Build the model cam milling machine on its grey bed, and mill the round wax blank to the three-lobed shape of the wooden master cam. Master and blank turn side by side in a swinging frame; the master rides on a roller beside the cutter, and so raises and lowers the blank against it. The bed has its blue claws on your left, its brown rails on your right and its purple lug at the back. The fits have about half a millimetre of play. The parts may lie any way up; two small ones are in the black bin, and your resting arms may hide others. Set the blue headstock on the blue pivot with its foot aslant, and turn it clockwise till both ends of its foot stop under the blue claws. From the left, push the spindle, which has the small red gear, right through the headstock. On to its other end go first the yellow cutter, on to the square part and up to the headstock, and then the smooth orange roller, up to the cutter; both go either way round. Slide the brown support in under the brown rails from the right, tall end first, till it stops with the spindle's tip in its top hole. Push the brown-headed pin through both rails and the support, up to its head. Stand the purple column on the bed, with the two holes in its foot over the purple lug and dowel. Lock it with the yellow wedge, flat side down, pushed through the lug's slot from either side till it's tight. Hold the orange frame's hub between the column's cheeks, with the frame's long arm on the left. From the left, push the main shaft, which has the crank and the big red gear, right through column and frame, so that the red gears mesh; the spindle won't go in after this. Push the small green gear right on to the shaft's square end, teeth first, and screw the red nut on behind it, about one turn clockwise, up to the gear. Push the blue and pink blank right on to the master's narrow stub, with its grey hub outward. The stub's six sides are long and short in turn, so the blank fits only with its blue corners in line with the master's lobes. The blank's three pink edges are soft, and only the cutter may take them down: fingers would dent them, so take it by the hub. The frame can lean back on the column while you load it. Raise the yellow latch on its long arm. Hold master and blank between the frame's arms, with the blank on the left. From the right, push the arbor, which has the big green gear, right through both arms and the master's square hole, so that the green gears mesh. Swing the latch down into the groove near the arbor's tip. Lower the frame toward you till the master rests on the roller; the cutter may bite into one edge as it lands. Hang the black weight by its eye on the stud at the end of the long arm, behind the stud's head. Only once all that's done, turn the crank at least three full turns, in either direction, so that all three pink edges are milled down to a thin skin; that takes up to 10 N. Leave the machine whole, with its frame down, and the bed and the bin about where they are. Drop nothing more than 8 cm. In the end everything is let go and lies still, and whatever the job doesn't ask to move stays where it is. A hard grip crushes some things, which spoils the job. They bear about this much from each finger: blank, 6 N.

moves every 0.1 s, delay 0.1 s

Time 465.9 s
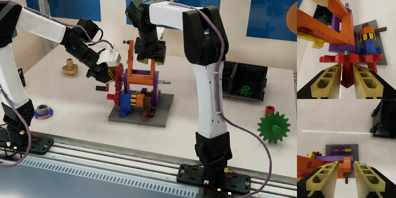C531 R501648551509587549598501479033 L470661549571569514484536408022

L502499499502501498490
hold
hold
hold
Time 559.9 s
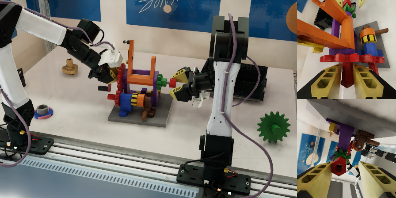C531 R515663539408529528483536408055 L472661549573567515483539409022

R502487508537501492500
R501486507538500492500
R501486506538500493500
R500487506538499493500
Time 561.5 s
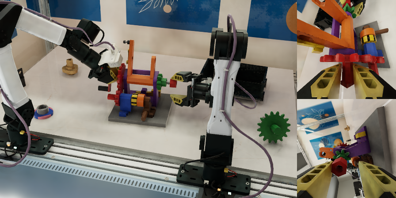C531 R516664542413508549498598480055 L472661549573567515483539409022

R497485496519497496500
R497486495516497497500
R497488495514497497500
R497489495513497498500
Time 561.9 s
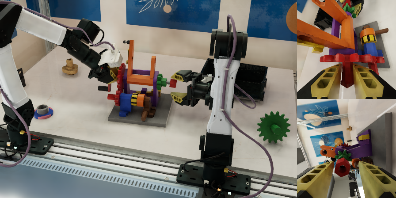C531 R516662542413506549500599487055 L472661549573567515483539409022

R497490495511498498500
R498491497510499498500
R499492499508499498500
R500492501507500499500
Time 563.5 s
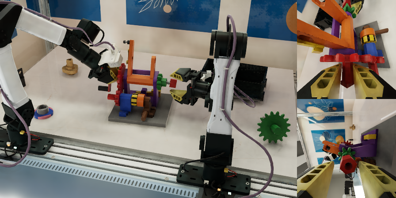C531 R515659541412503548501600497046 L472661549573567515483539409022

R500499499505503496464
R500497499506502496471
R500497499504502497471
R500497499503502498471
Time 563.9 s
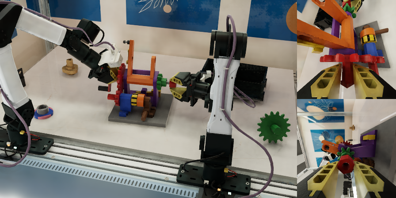C531 R515660541412503548503600499030 L472661549573567515483539410022

R500496499503502498490
R500496499502502498490
R500497499
R500497499
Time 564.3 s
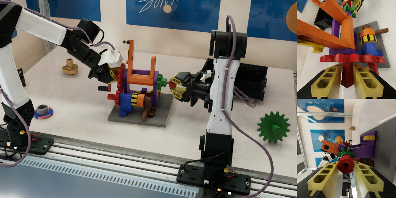C531 R515660540413504550504600500030 L472661549573567515483539410022

R500497499
R499497499
R499497499
R500497499
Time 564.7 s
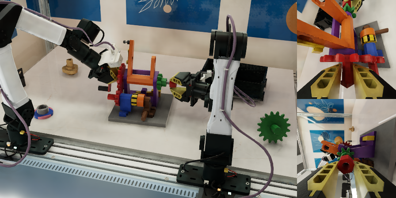C531 R515660540414505551505600500030 L472661549573567515483539410022

R499497499
R499497499
R499497499
R499497499
R499497499
R499497499
R500497500
R499497500494499502490
R499497500486499504490
R499497500479499505490
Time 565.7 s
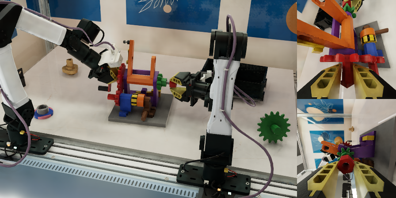C531 R515660540414506551505600497030 L472661549573567515483539410022

R499497500475498506490
R498497501473497507490
R498497501473496508490
R498497501472496509490
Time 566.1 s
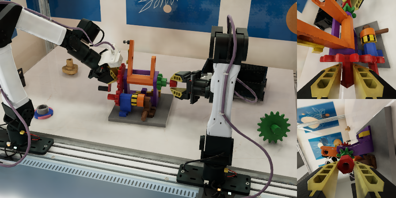C531 R515660541415513550501597475030 L472661549573567515483539410022

R498497501471497509490
R498497501470497509490
R498497501470498509490
R499497501469498509490
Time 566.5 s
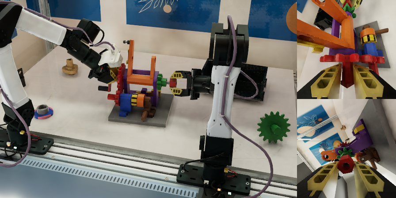C531 R515660541412521544495586449030 L472661549573567516483539410022

R499498501469499509490
R499498501469499509490
R500498501469499509490
R500498502468499509490
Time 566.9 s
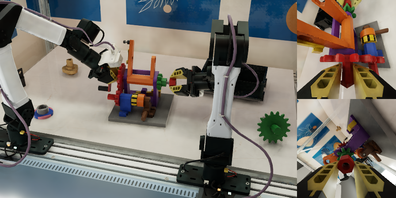C531 R515660541412527538491569429030 L472661549573567515483539410022

R499498502468498510490
R499499502467499511490
R499499502468499511490
R499499502468499512490
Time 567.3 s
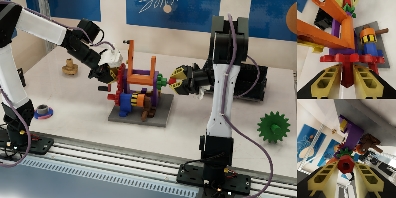C531 R515660541410532531488550414030 L472661549573567515484539409022

R499499502467499512490
R499499501467500512490
R499499501467500512490
R499499501466501512490
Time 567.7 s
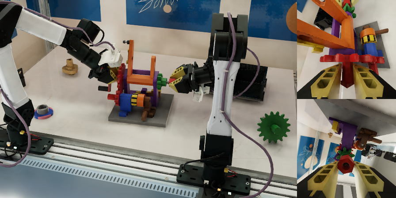C531 R515660542408534522486526404030 L472661549573567515484539409022

R500500501465501512490
R499500501465501512490
R499500502465501513490
R500500502465502513490
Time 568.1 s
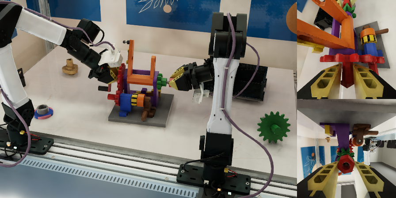C531 R515660542406533512486495401030 L472661549573567515484539409022

R500500502465502512490
R500501501465503512490
R500501501464503512490
R500501501472503511490
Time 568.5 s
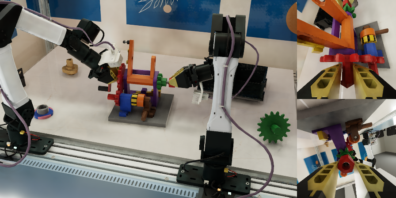C531 R515660542405531504487473405030 L472661549573567515484539409022

R500501501478503509490
R500501501483504508490
R500501501484504507490
R500501501484504507490
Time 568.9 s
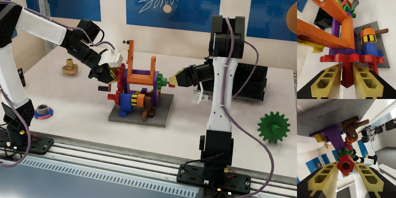C531 R515660542404529501488465407030 L472661549573567515484539409022

R500501501484504507490
R500501501486503507490
R500501501487503506490
R500501501487503506527
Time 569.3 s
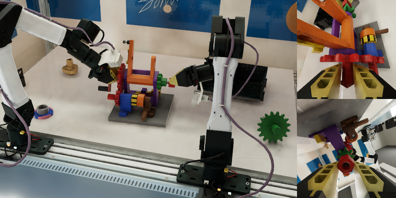C531 R515660542404528501488462408030 L472661549573567515484539409022

R500501501488503505527
R500501500488503505523
R501505495488501503500
R501505493488500501500
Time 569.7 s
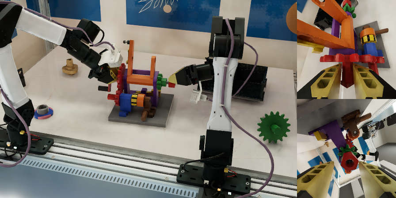C531 R514660544403523503488459410055 L472661549573567515483539409022

R501503493491500500500
R501500495495499499500
R501500496497499499500
R500500497
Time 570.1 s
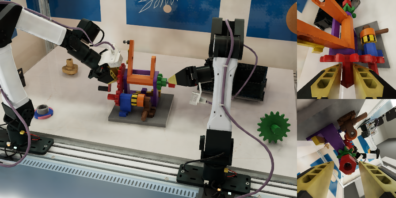C531 R514660543402522502488453413055 L472661549573567515483539409022

R500502498
R501502499
R501502499
R501502499
R500502499
R500502499
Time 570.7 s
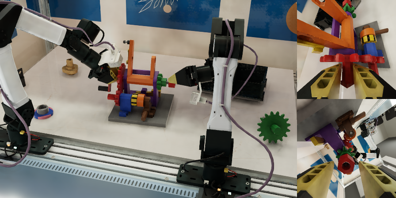C531 R514660542402522501488452413055 L472661549573567515483539409022

hold
hold
hold
hold
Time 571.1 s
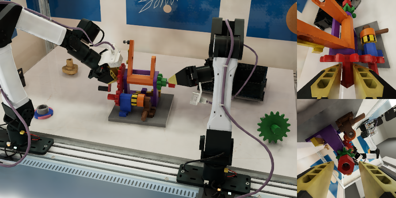C531 R514660542403523500488452413055 L472661549573567515483539409022

R501500500509500498500
R501500500516501496500
R501500500523501495500
R501495500528501493500
R502490504532501493500
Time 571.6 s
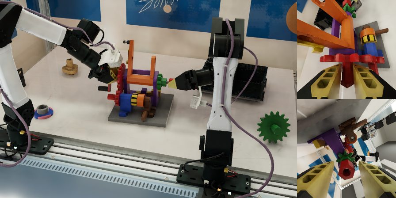C531 R514663541403526503487463408055 L472661549573567515483539409022

R502490504533501493500
R502492505533501493500
R502494506533501493500
R502493507534501493500
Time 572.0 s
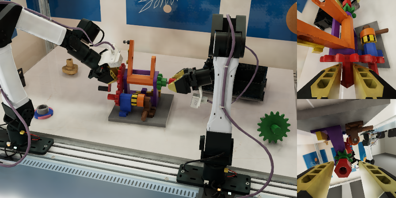C531 R514662540405529509486485402055 L472661549573567515483539409022

R502492508535501493500
R502491508536501493500
R501489508536501493500
R501488509537501493500
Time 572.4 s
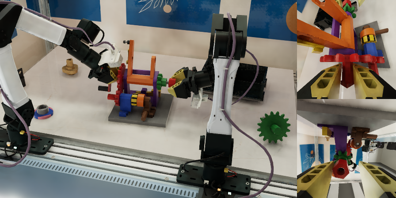C531 R514663539407531519485515402055 L472661549573567515483539409022

R502488510537501493500
R502487510538501493500
R502487510538500493500
R501485509538500493500
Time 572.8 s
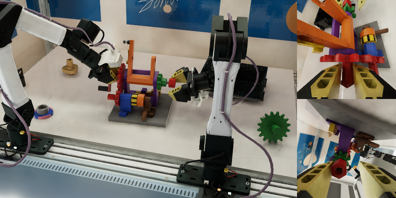C531 R514663539408531526486537408055 L472661549573567515483539409022

R501484509538500493500
R501484507539500492500
R501483506539500492500
R501483505539500492500
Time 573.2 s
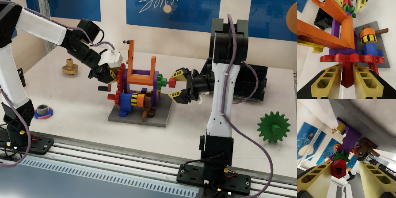C531 R515664540410528534488560421055 L472661549573567515483539409022

R500483505540499493500
R500482504540499493500
R500482502540499492500
R499482502540499492500
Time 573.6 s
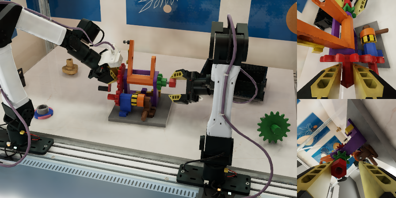C531 R515664541413522543492581442055 L472661549573567515483539409022

R499483502541499492500
R499484503541499491500
R500484503542499491500
R499484502542499491500
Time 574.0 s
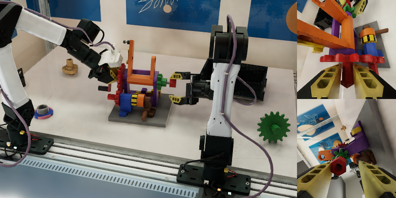C531 R515664540413515548497594465055 L472661549573567515483539409022

R499484501542499491500
R499483500534499492500
R499483498526500494500
R499484497519500496500
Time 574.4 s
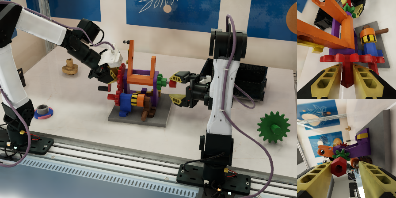C531 R515663541414508550502599487055 L472661549573567515483539409022

R499486498516500497500
R499488498513500497500
R499488498512500497500
R499488498511500497500
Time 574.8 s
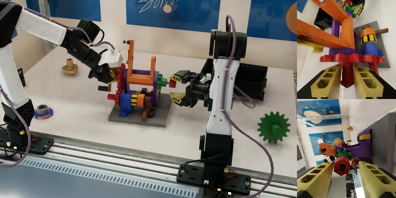C531 R515662541414507550503600492055 L472661549573567515483539409022

R499488499511500498500
R499489500509500498500
R499490501507500499500
R499493501504500499500
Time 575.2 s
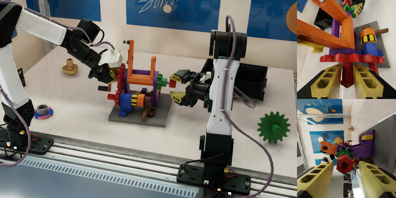C531 R515661540414505551504600498055 L472661549573567515483539409022

R499495501
R500497501
R500497501
R500497501
R500497501
R500498500
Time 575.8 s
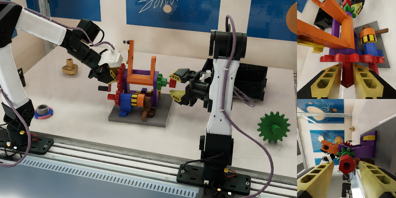C531 R514660540414504550505600500055 L472661549573567515483539409022

hold
hold
hold
R500500500502500498460
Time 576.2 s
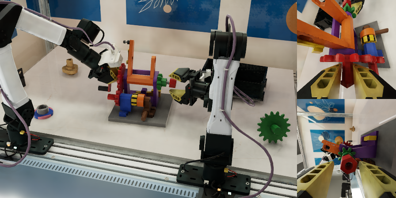C531 R514659540414504550505600501055 L472661549573567515483539410022

R499499499505500495460
R499500499504500496463
R499496499505500497473
R499496499504499498473
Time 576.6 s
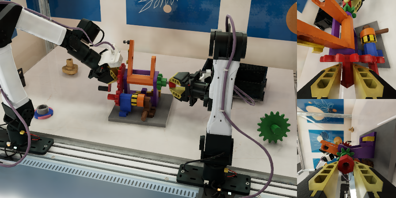C531 R515660541414506552508600501028 L472661549573567515483539410022

R499496499504499498473
R499496499504499499490
R499496499504499499490
R499496499504499499490
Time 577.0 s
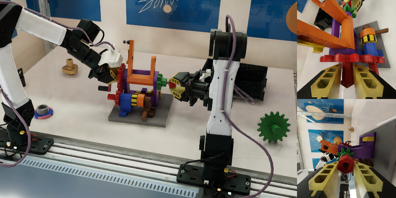C531 R515660541415506552508600502028 L472661549573567515483539410022

R499496499504499499490
R499496499503499499490
R499496499503499499490
R499497499503499499490
R499497499
R499497499
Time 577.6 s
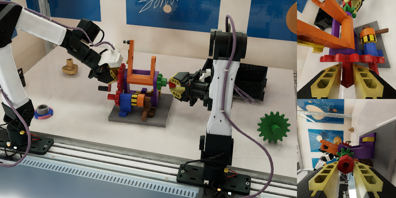C531 R515660541415506552509600503028 L472661549573567516483539410022

R499497499
R499497499
R499497499
R499496499494499502490
R499496500486499504490
R499496500478499506490
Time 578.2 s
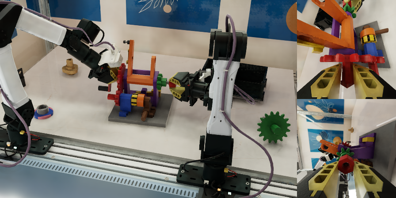C531 R515660541415508553509600500028 L472661549573567515483539410022

R500500500500500500490
R500500500500500500490
hold
hold
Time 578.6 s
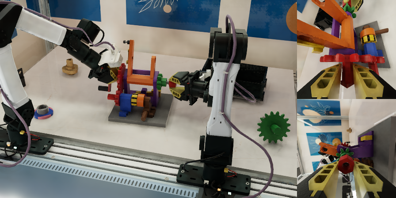C531 R515660541416510553509599494028 L472661549573567515483539410022

hold
hold
R500500500500500500490
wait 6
R500500500500500500528
R500500500500500500528
R500500500500500500524
R501507500493502501500
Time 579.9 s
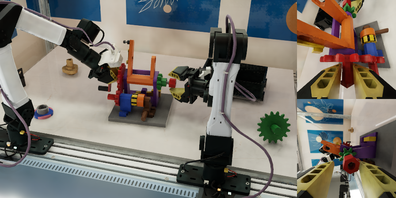C531 R514658540415508552510599502054 L472661549573567515483539410022

R501510501491502502500
R501511501491502502500
R501511501491502502500
R502511501491502502500
R501510501492502502500
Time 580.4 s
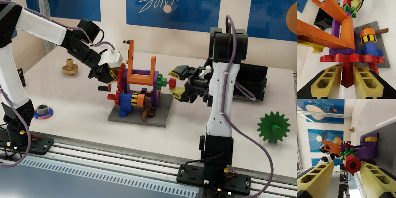C531 R514658540415508552510600501055 L472661549573567516483539410022

R501508501494502501500
R502506502496502500500
R501505502497502500500
R501503501
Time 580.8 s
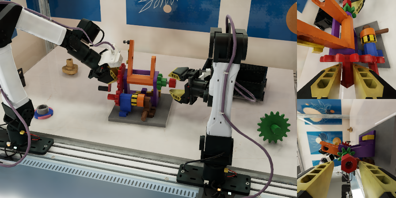C531 R514660540416510553509599495055 L472661549573567516483539410022

hold
hold
hold
hold
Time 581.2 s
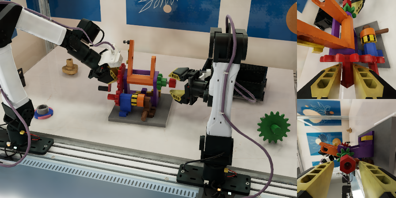C531 R515660541416510553509599495055 L472661549573567516483539410022

R500499500507498499500
R500498499513496499500
R500498499513496499500
R500496498511496499500
R499492496508496500500
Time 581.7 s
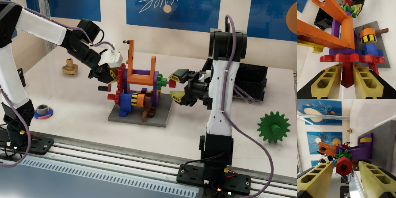C531 R515661542416508554510600501055 L472661549573567516483539410022

R499493495506496500500
R499496495504496500500
R500497495503496500500
R499499496502497500500
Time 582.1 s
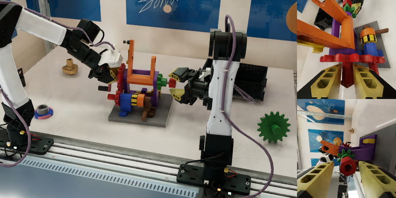C531 R514659541415506553510599505055 L472661549573567516483539410022

R500500497
hold
hold
hold
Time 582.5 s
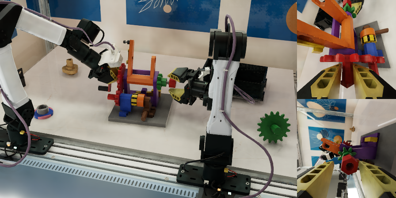C531 R514659540414505550510599507055 L472661549573567516483539410022

R502501501
hold
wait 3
R500500500500499500460
R499499500500497499460
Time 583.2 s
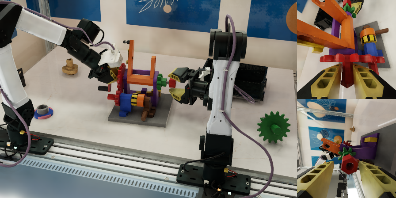C531 R514659540414505550510599507046 L472661549573567516483539410022

R499499500501497499463
R498494500503497499472
R498494500502497500472
R498494500502497500472
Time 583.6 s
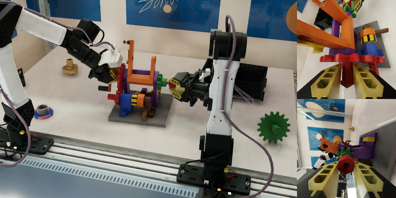C531 R514660540414506550510599506029 L472661549573567516483540410022

R498494500502497500490
R498494500502497500490
R498494500
R499495500
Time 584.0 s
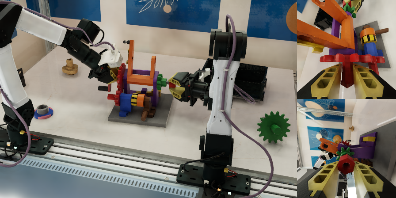C531 R514660540413506549510599505029 L472661549573567516483540410022

R499495500
R499495500
R499495500
R499495500
R499495500
R499495500
R499495500
R500495501495500501490
R500495501487500503490
